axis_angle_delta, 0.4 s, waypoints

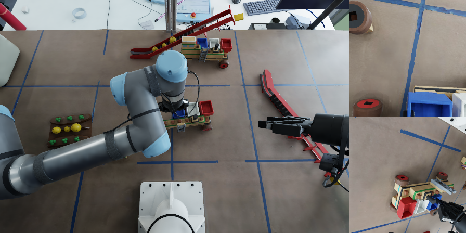R 308 -300 258, 35 63 -69, -32 77 55, 72. L 411 -10 97, 0 0 -100, 11 -99 0, 5. Camera 184 -5 699, 32 -2 -95, -3 -100 1

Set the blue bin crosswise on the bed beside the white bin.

right position: 0.0 0.0 0.0; gripper: 7.1
left position: 0.0 0.1 -0.5; rotation: 0.89 0.29 0.35 0.1; gripper: 0.0
